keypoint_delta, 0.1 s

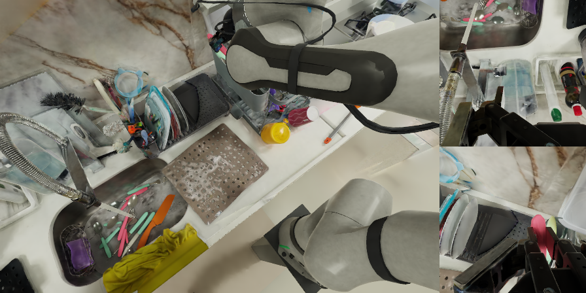R -12 404 545, -45 71 54, 62 -19 76, 17. L -450 420 -57, -29 88 38, -83 -3 -56, 88. Camera 1014, 0 90 44, 100 0 0

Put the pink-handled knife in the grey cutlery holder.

R536478536498476530483489499 L500500500496500497504500503
